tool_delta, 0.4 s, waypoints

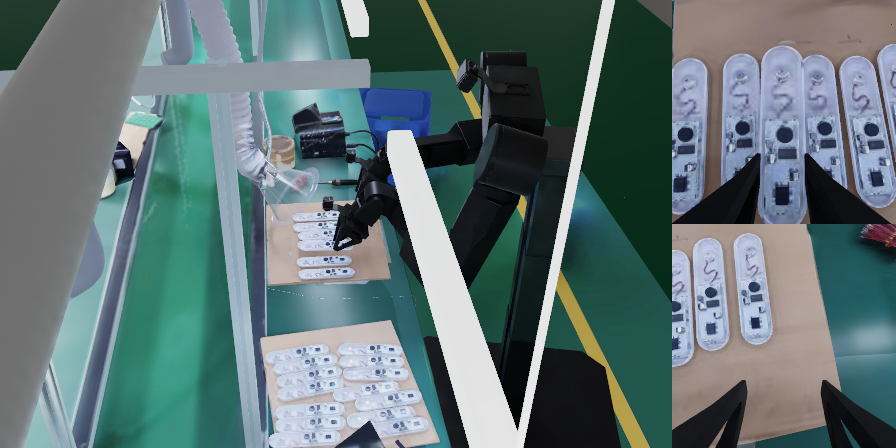R 64 1157 1835, -56 83 3, 5 0 100, 57. L 4 1179 1636, -56 83 -1, -3 -1 100, 32. Camera 1213, 0 56 83, 100 0 0

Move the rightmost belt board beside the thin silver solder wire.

R500500500500500500501 L499500505501499499488
